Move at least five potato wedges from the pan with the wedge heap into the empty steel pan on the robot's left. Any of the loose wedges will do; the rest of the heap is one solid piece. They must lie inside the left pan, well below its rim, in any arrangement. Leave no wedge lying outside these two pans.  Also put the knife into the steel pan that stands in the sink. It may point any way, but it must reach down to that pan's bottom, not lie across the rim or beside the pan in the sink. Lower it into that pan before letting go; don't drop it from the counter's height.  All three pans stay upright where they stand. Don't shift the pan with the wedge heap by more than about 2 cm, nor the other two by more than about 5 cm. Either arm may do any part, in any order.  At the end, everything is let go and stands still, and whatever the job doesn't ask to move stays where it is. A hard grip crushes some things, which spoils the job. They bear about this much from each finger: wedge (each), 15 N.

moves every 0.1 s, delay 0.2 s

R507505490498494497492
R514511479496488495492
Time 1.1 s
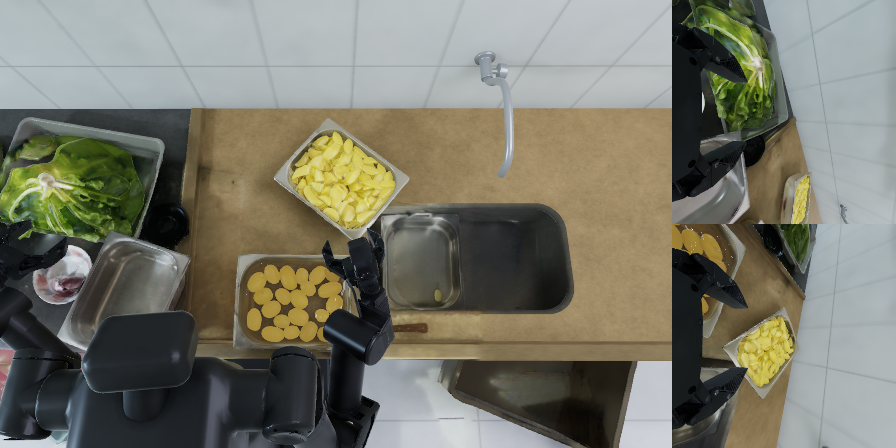C575 R502788323476560577595500530103e497775201 L312784324531557576592504460104e348781223

R522517473494487493485
R523517472494487492488
R522516472494486492484e530473477
R522517472494486493489e529472479
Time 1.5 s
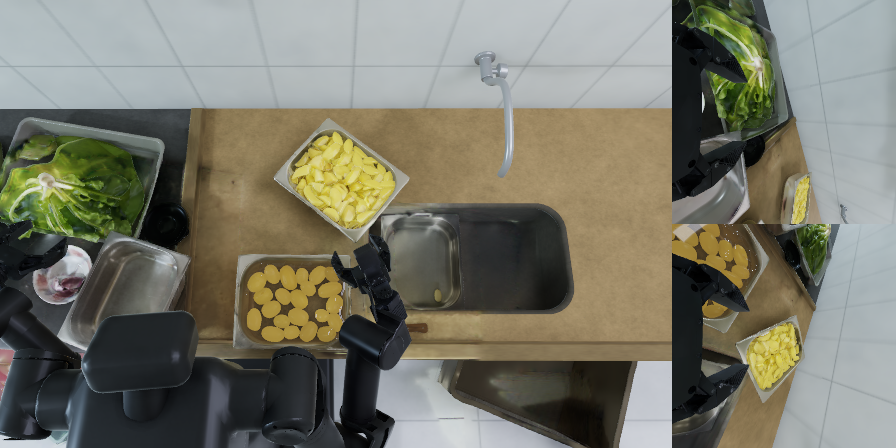C575 R507791316467565569588495547093e504770195 L312784324531557576592504460103e348781223

R523518471494487492484
R521517472494487493489
R520516472494486493484
R521516473494486493488
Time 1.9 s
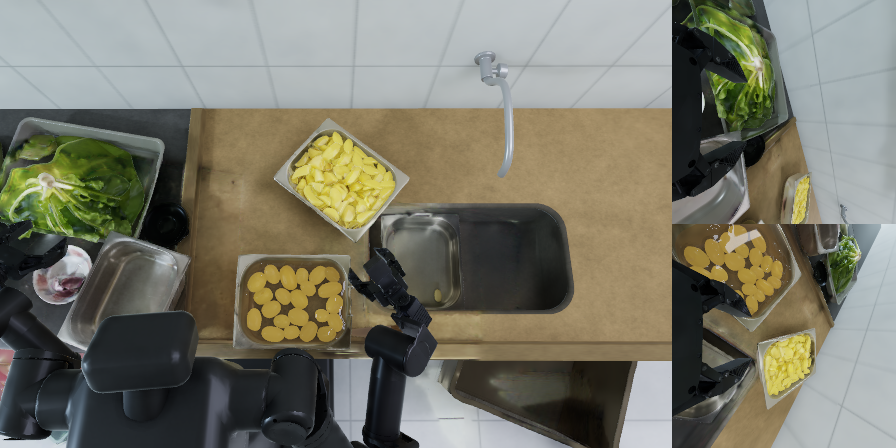C575 R514797305461573557576490565076e514760188 L312784324531557576592504460103e348781223

R521517473494486493484
R521518473495486492488
R521518473495486492484
R520518473494486493488
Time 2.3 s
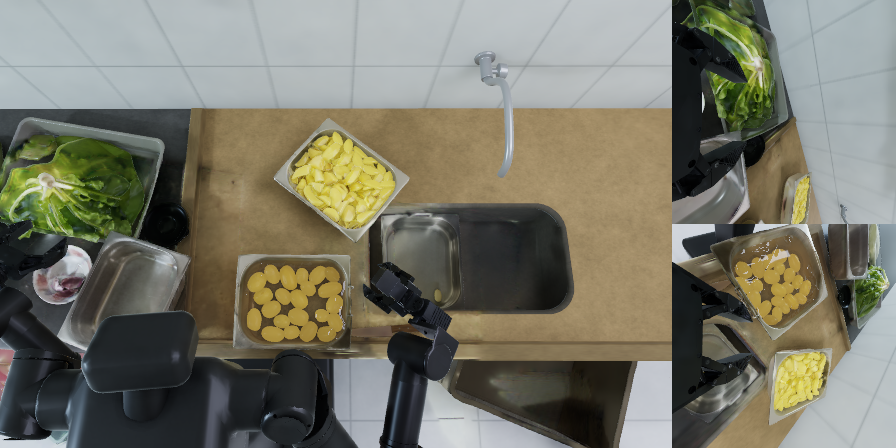C575 R521802296458579544561488579061e520753186 L312784324531557576592504460103e348781223

R520517474494486493492
R520518474494486493500
R520518474494486493500
R519518474494486493500
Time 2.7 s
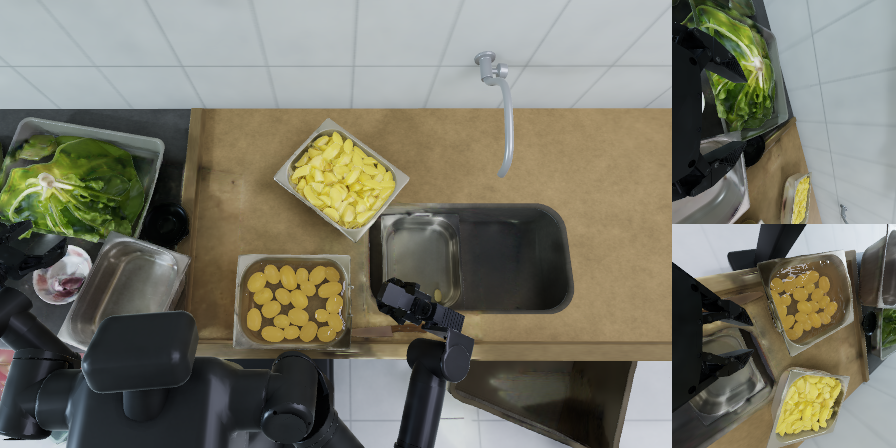C575 R529810285460587528538488592046e526747186 L312784324531557576592504460103e348781223

R518519474494486493500
R517519475494486494500
R510512484496492496500
R509511486497493497500
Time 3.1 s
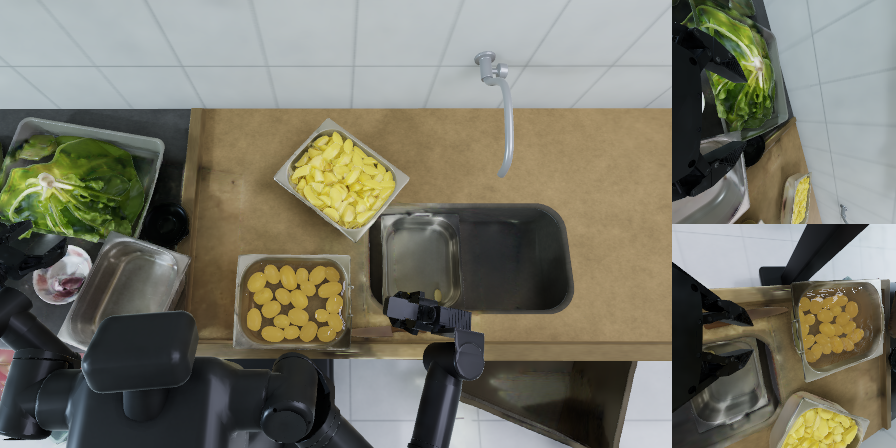C575 R537817275465593513517492598045e532742188 L312784324531557576592504460103e348781223

R509512485497491496500
R510512485497493496500
R506507490498495498500
R506506491498496498500
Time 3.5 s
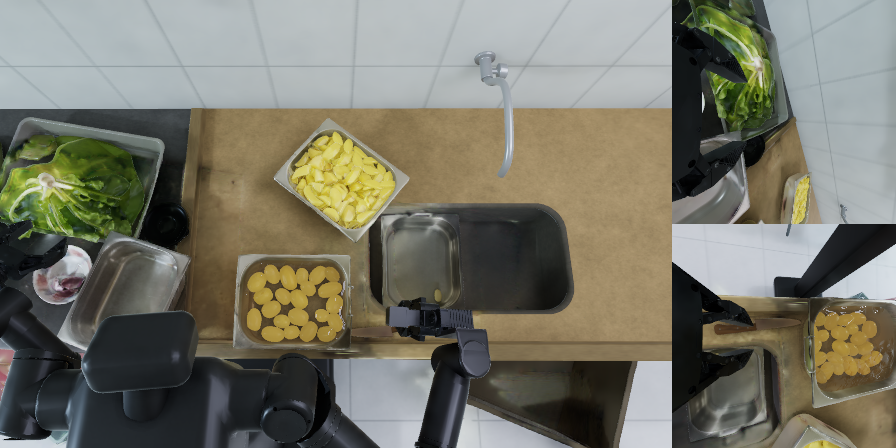C575 R541822269469595506505496600045e534739189 L312784324531557576592504460103e348781223

R505506492498495498500
R504506493498496498500
R504505495498497498500
R503504495499497499500
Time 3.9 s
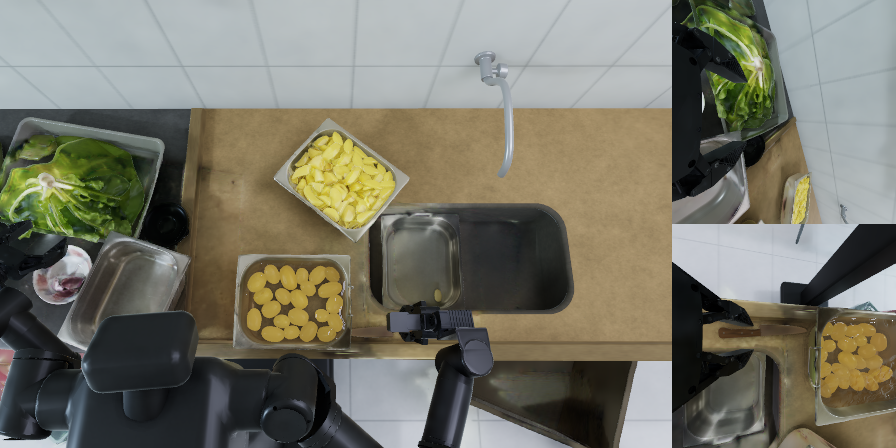C575 R543824266472596501498498600045e536738190 L312784324531557576592504460103e348781223

R503504495499497499500
R503505494
R503504495499498499500
R502503496
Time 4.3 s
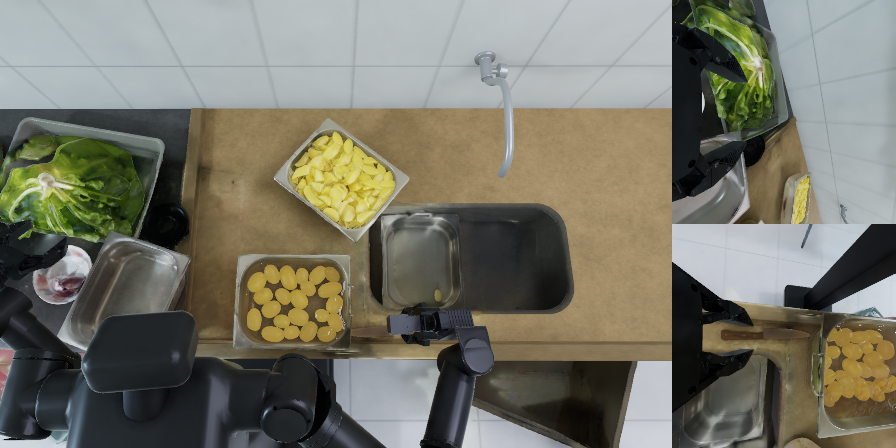C575 R544826264473596499495499600045e536738191 L312784324531557576592504460103e348781223

R501501498
hold
hold
hold
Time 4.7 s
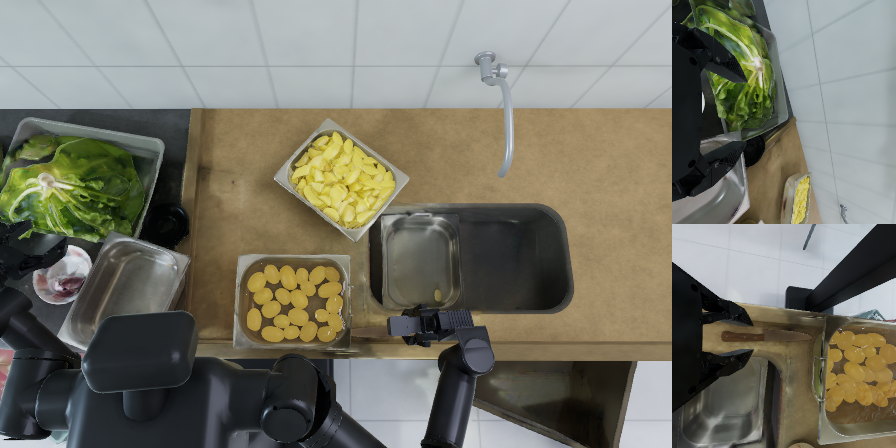C575 R545826263474597498493500600045e537738191 L312784324531557576592504460103e348781223

R500513499
R500524500
R499528501
R499527502
R499523501
R499520501
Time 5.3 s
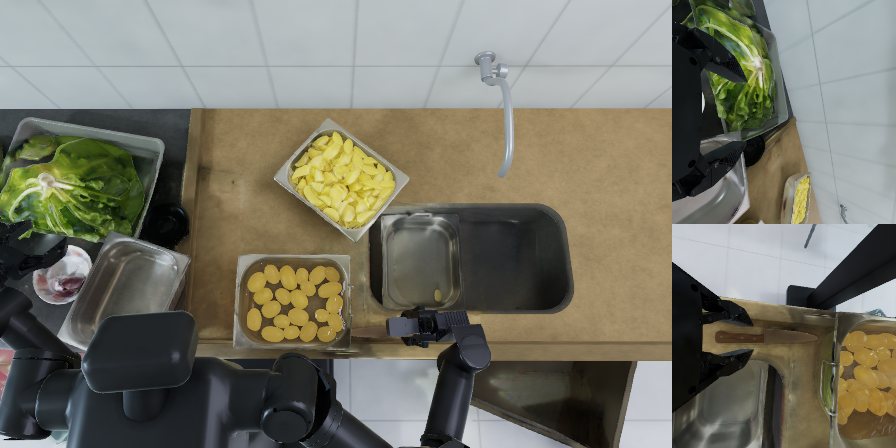C575 R545834263474597498493500600045e537739194 L312784324531557576592504460103e348781223

R499511501500500500492
R499503501500500500492
R500500502500500500484
R500500502500501500484
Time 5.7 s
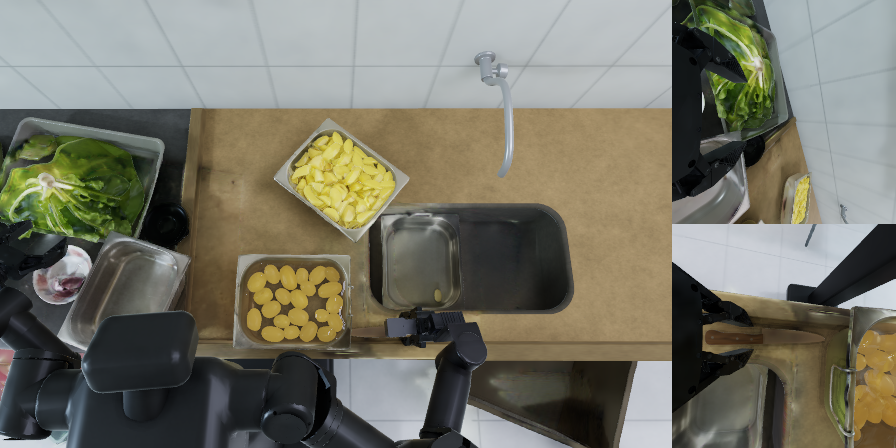C575 R545842263474597498493501600042e537741197 L312784324531557576592504460103e348781223

R500500501500501500484
R500500501500500500484
R499500501500500500485
R499500500500500500487
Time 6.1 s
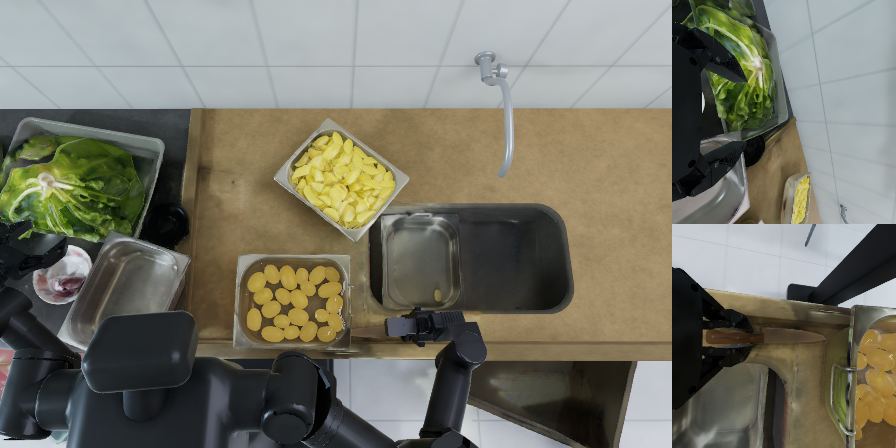C575 R545842263475597498493501600025e538742197 L312784324531557576592504460103e348781223

R500500500500500500492
R500500500500500500492
R502494500500500500492
R504488500
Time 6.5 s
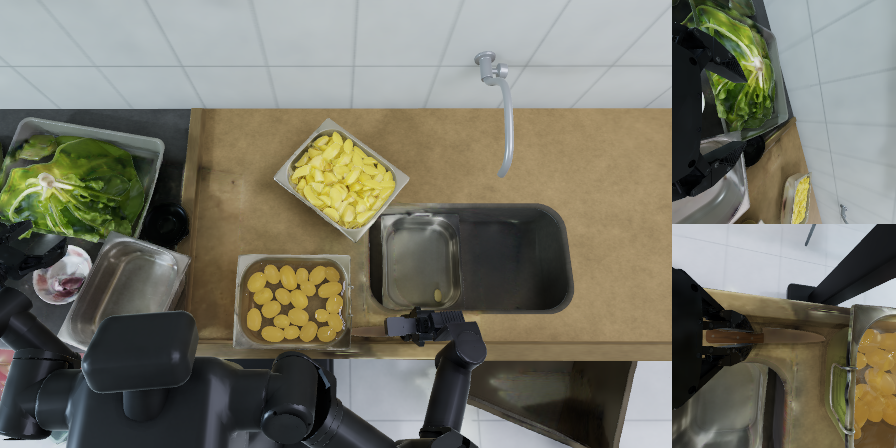C575 R545842263474597498493500600023e538741197 L312784324531557576592504460103e348781223

R520476501
R534467501
R527478502
R510494500
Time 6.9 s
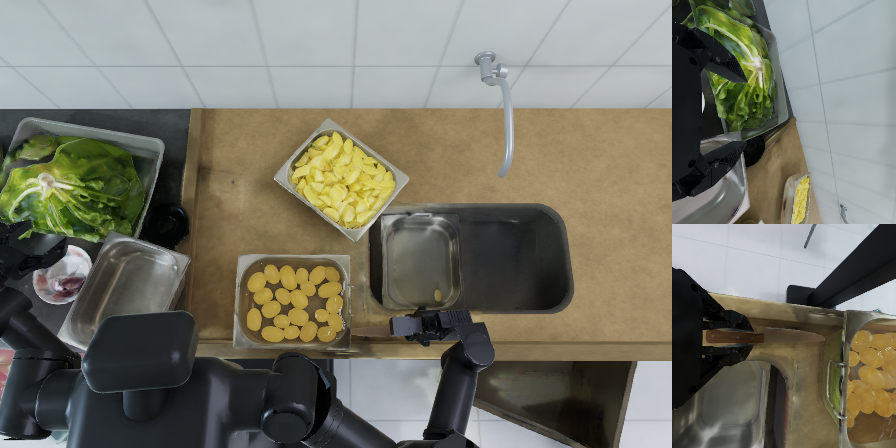C575 R549835264473596498493500600023e539739197 L312784324531557576592504460103e348781223

hold
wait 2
R502500508500508500490
R504500517500515500490
R503500523501518500490
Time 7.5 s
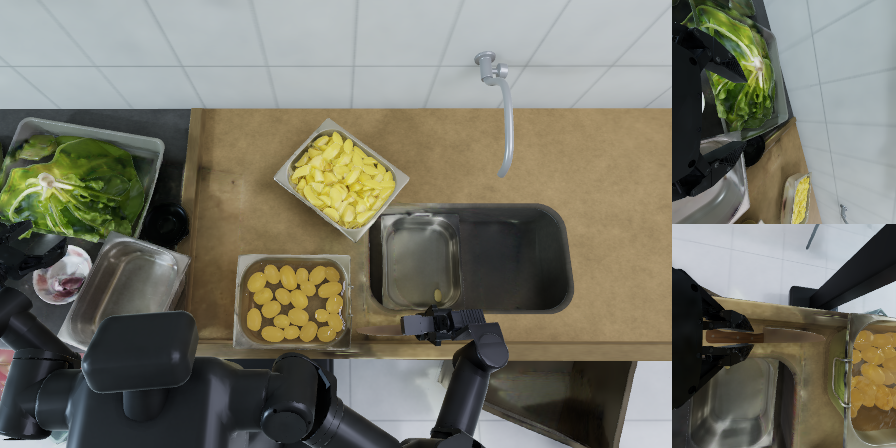C575 R554832264475597498496501600023e540737198 L312784324531557576592504460103e348781223

R503500525501519500490
R502501525501519501490
R502500525501519501490
R503500524501519500490
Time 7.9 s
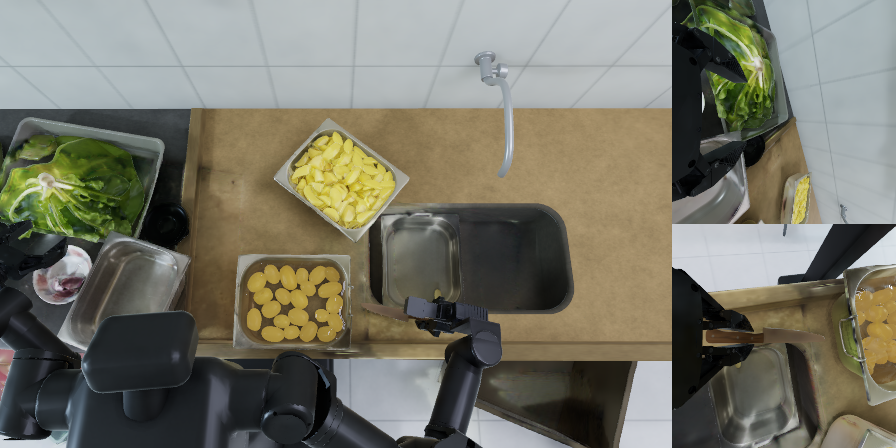C575 R557832273475597505523501597023e539741198 L312784324531557576592504460103e348781223

R502500525501518500490
R503500526501518500490
R503500526501519500490
R503500526501519500490
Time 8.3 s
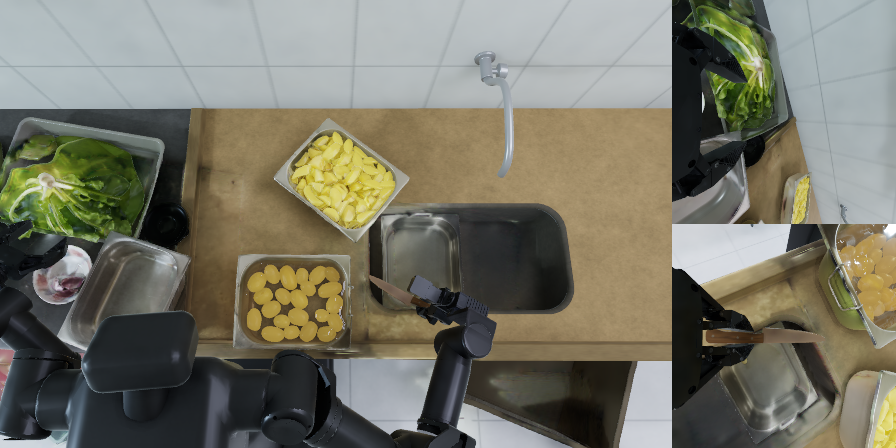C575 R559833282478597511549501587023e537746200 L312784324531557576592504460103e348781223

R503500526501518500490
R503501527501518500490
R503502527502519500490
R502505527502519500490
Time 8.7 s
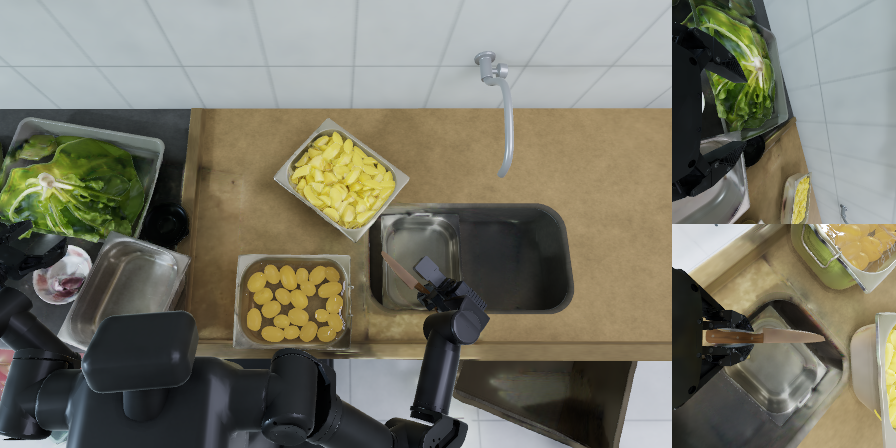C575 R561833291482597517572501569023e535751205 L312784324531557576592504460103e348781223

R502508526501518500490
R502516525501517501490
R503524523501516501490
R501531515500510500490
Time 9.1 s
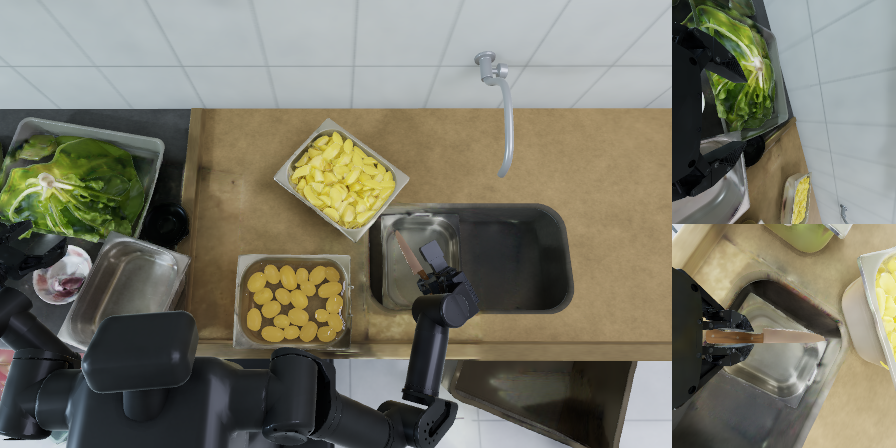C575 R563837300488597522588500547023e532757212 L312784324531557576592504460103e348781223

R499533510501505500490
R498535504
R498536502
R498536501
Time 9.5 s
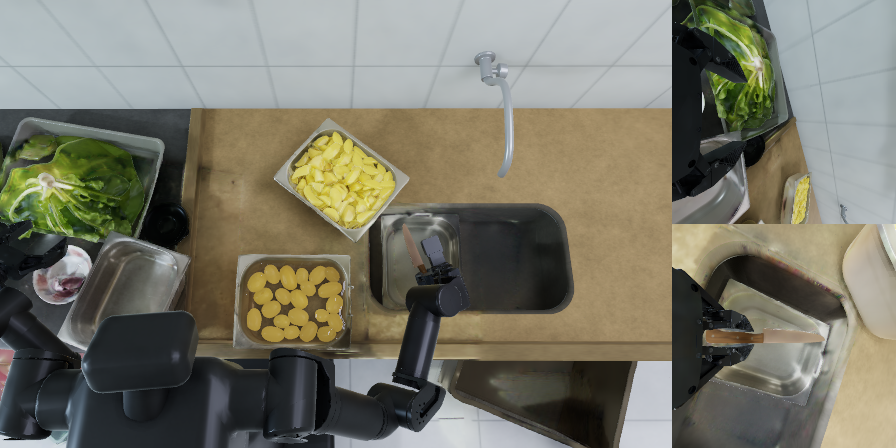C575 R564848305491597524593500535023e529762220 L312784324531557576592504460103e348781223

R498535502
R497535502
R497535502
R498534502
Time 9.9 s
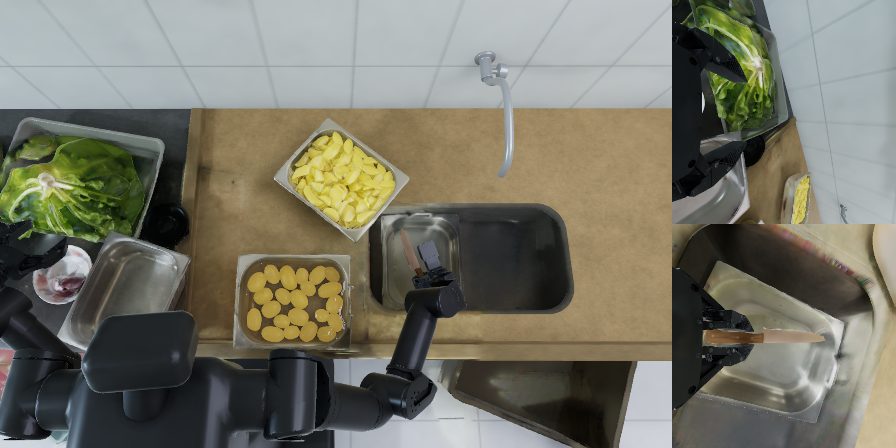C575 R565864305491597524594500535023e525766226 L312784324531557576592504460103e348781223

R498531502
R498525503
R498521503
R499511503500500500522
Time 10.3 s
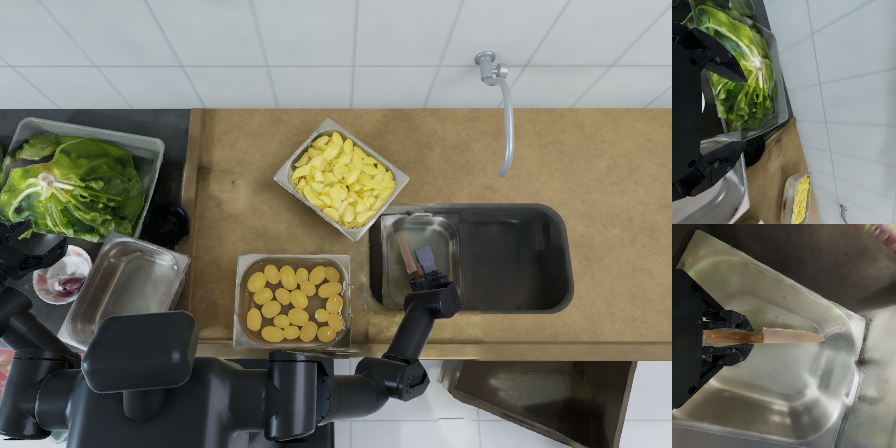C575 R564878305491597524594500535023e523767234 L312784324531557576592504460103e348781223

R498503503500500500522
R499499503500499500518
R499500502500499500507
hold
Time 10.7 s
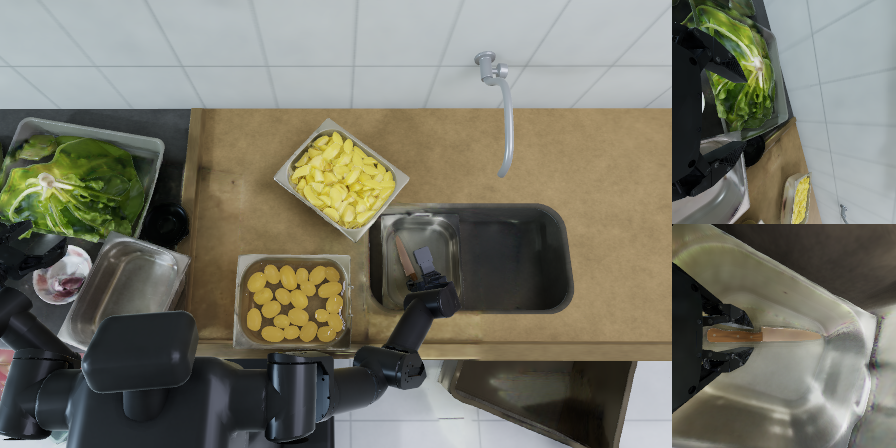C575 R564882305491597524594500535040e522767240 L312784324531557576592504460103e348781223

hold
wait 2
R500484500
R500468500
R502455499500500500509
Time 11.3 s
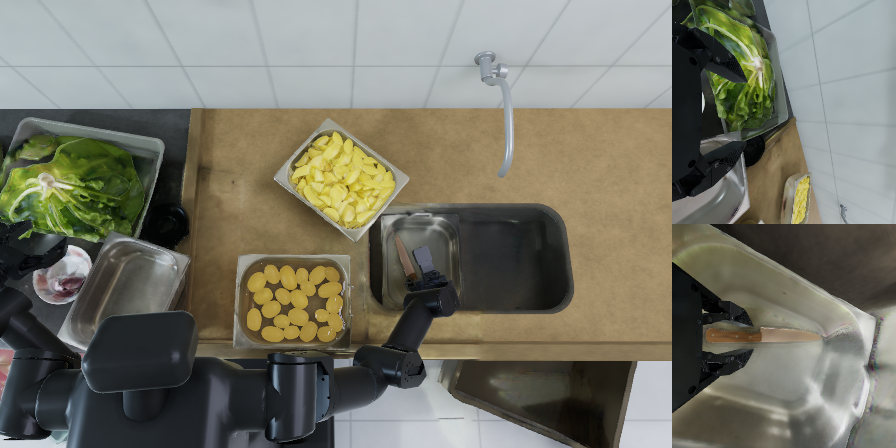C575 R564882305491597524594500535043e522767240 L312784324531557576592504460103e348781223

R502449497500500500509
R502446499501500499512
R502447498500500499508
R500447499500500500509
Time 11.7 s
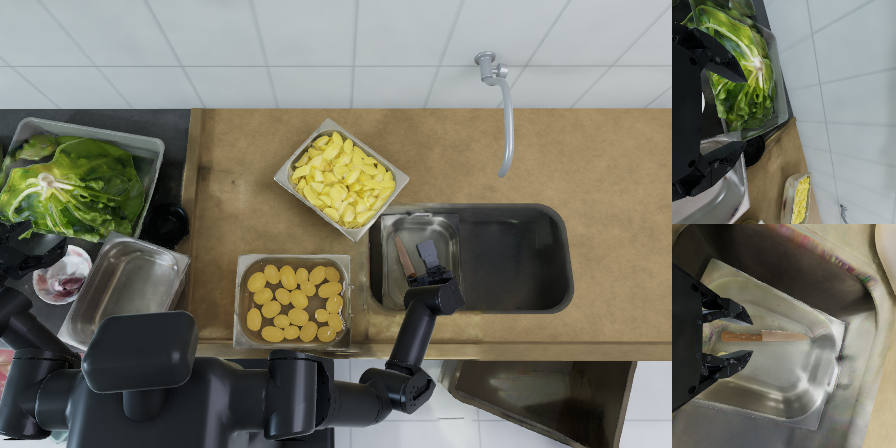C575 R563862306490597524594501535051e525765227 L312784324531557576592504460103e348781223

R500446502500499499507
R497446505500499499507
R495446507501500499505
R493447510
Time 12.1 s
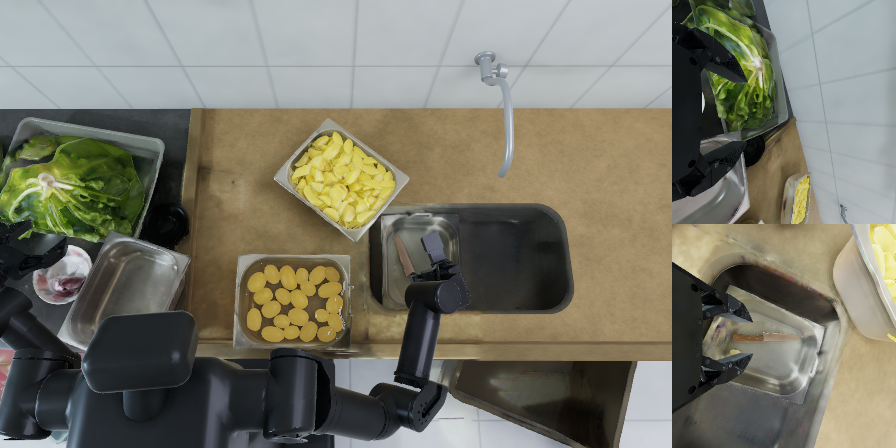C575 R563843306490597523594501535060e530761220 L312784324531557576592504460103e348781223

R491448512
R489449515
R488449517
R487452518
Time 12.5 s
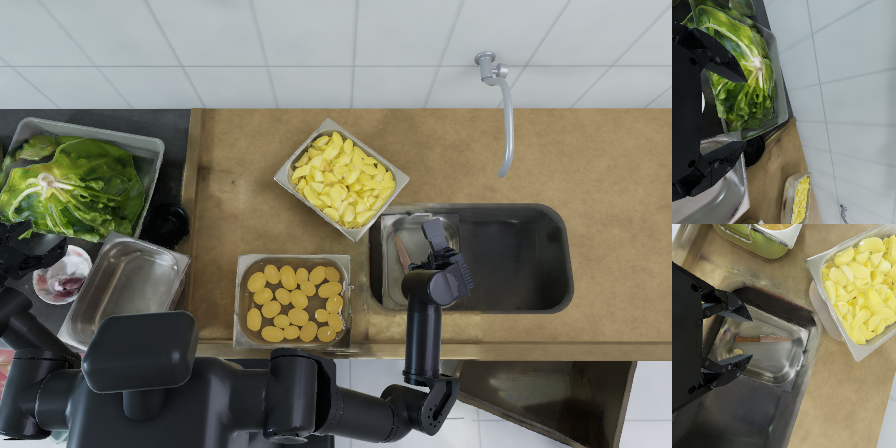C575 R559819310490597524594501534064e536754220 L312784324531557576592504460103e348781223

R487455517
R492474510
R498491504
R498500499
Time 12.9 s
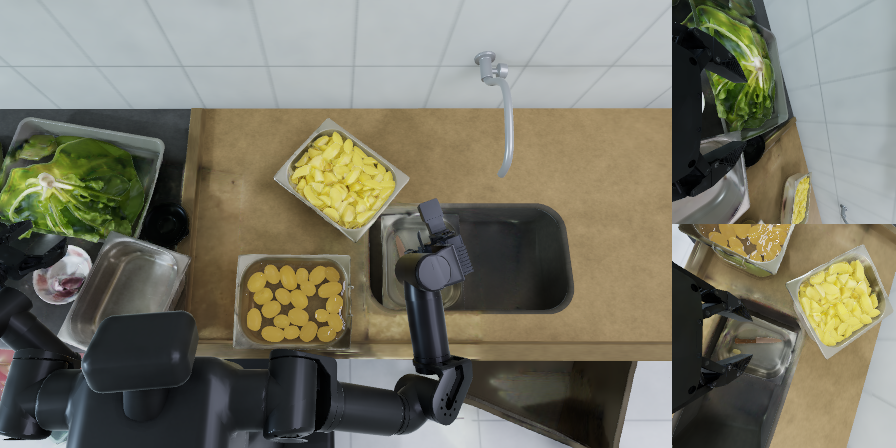C575 R554801316491597524594500534064e542747226 L312784324531557576592504460103e348781223

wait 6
R499501500e501499501
R498502502500499501500e501499502
R497503505e501499504
R494504509500498500500e501498506
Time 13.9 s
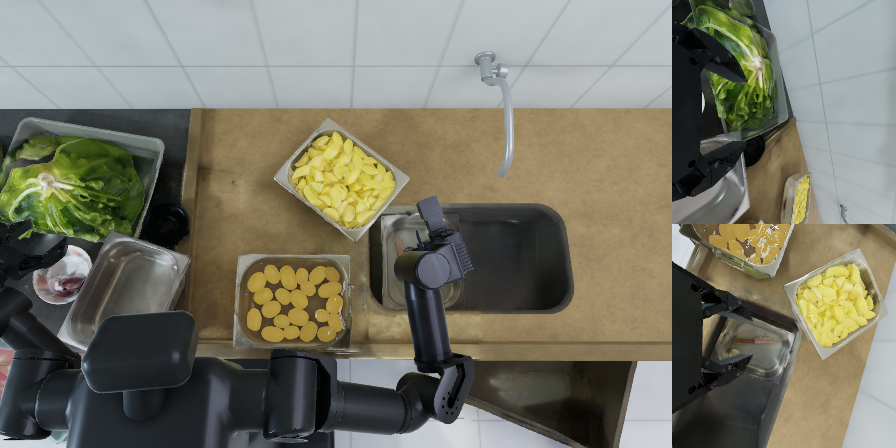C575 R553800317490597524594501535064e543746227 L312784324531557576592504460103e348781223

R491504512501497500500e502497507
R489504514502497501500e502497508
R488505515502496501500e502497509
R487505517502496501500e502496511
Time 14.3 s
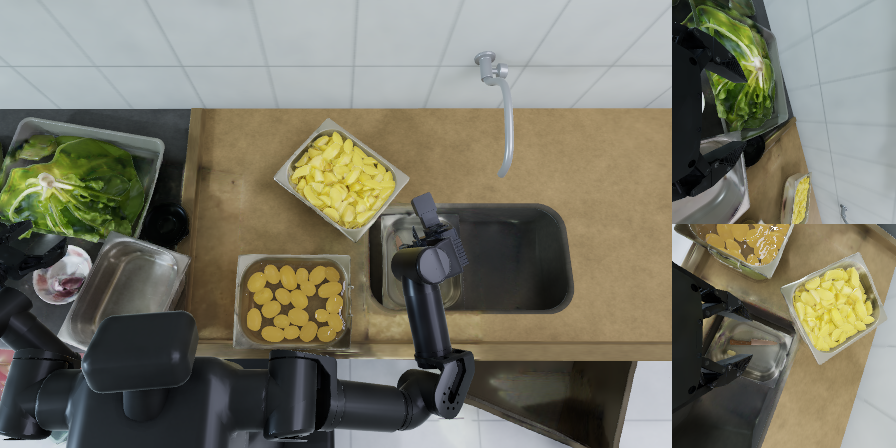C575 R551802319489596524593501538064e543745229 L312784324531557576592504460103e348781223

R484506518502497501500e503494512
R483505519502497501500e503493513
R482504518502496501500e503493513
R481504518502497502500e503492512
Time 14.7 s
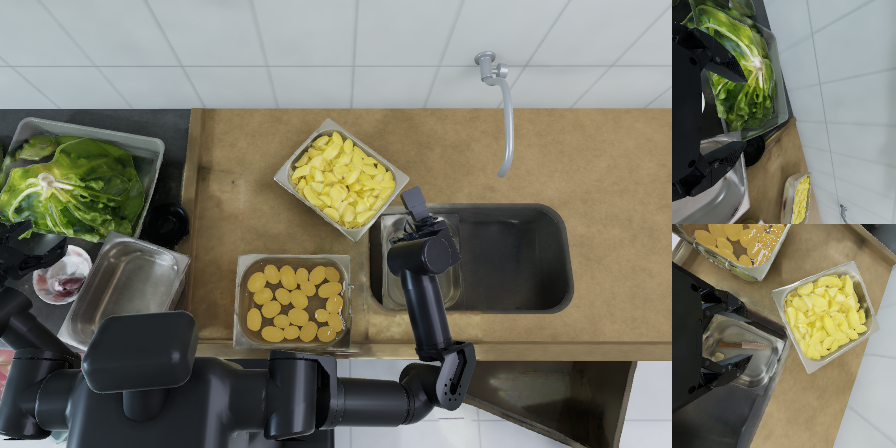C575 R543805326485595526590502543064e544743233 L312784324531557576592504460103e348781223

R481504518502498502500e503491513
R482503517503499501500e503491512
R481502516503500501500e503490511
R482501514502500502500e503489511
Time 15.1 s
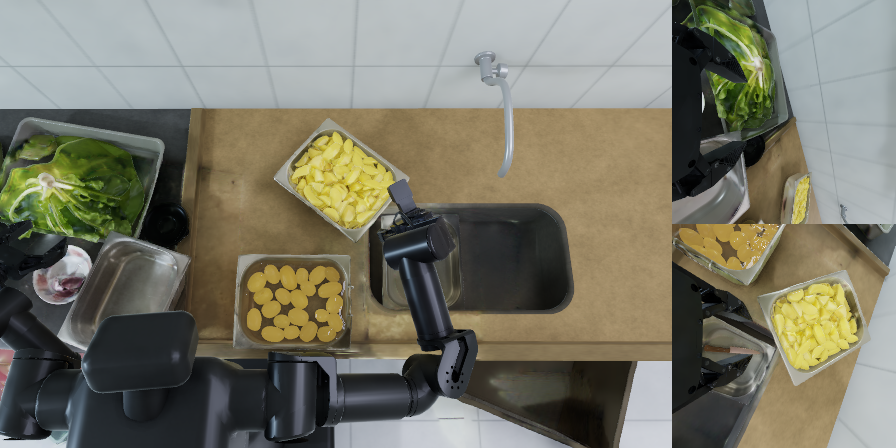C575 R534808333481594528589504546064e545739238 L312784324531557576592504460103e348781223

R484499513502501502500e503488511
R486499511502503501500e503487510
R488498510501504501500e503487510
R490497508501505501500e503487509
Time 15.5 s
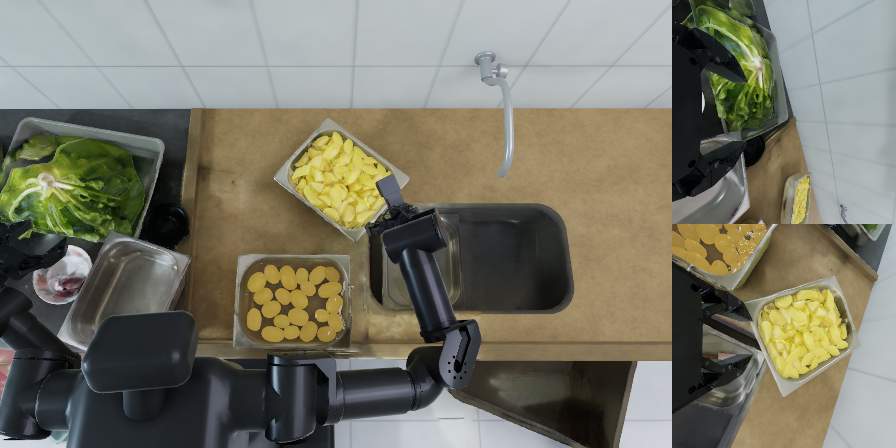C575 R526809337478593530589506545064e547735242 L312784324531557576592504460103e348781223

R493495507501506500500e503487507
R495495504500507500500e503487507
R497494504499508500500e503487506
R501494502499508500500e503487505
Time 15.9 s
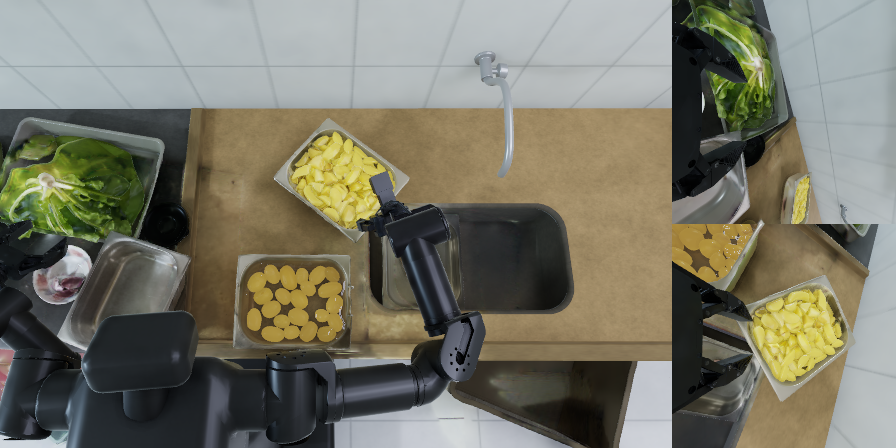C575 R521808339479592532592508538064e548730244 L312784324531557576592504460103e348781223

R503492502499509500500e503488503
R505493499498509500500e502488502
R506492499498509499500e502489501
R507492498498510499500e502489500
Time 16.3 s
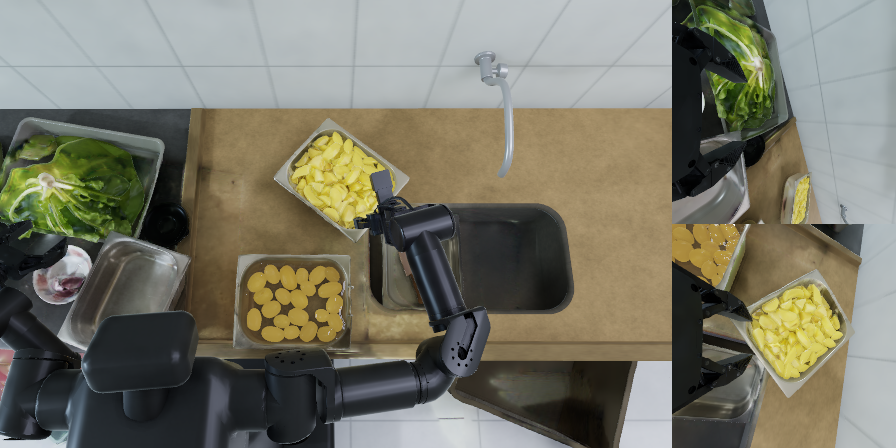C575 R520807338482593531596509526064e549725246 L312784324531557576592504460103e348781223

R507492498498509500500e502490499
R509493496498509499500e502491499
R509493496498509499500e502492499
R508494495497508499500e501493500
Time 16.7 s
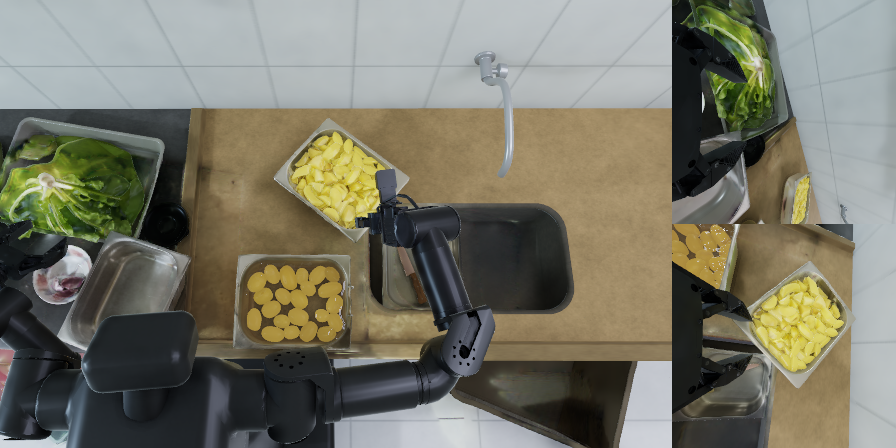C575 R521804337486594530598510515064e550721246 L312784324531557576592504460103e348781223

R508494496497507499500e501494500
R507494498498506500500e501495499
R507495499499505500500e501495499
R506497499499503499500e501496499
